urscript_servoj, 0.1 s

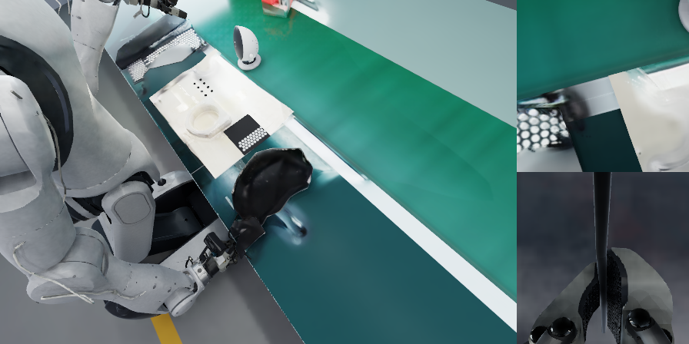R joints -113 -79 110 -40 -103 -20 -66, 110 -371 -152, 95 8 -31, 8 -100 0, 3. L joints 83 -85 -116 -118 62 -34 -70, 458 338 194, 79 -22 -58, -27 -96 1, 121. Camera 187 -578 625, 14 43 -89, 78 -60 -16
servoj([-1.9793, -1.3874, 1.9117, -0.6967, -1.8045, -0.3523, -1.1538]) # right
rq_move(248) # right
servoj([1.4440, -1.4907, -2.0313, -2.0549, 1.0736, -0.5866, -1.2164]) # left
rq_move(0) # left

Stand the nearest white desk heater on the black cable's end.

servoj([-1.9875, -1.3911, 1.9146, -0.7085, -1.8003, -0.3592, -1.1465]) # right
rq_move(255) # right
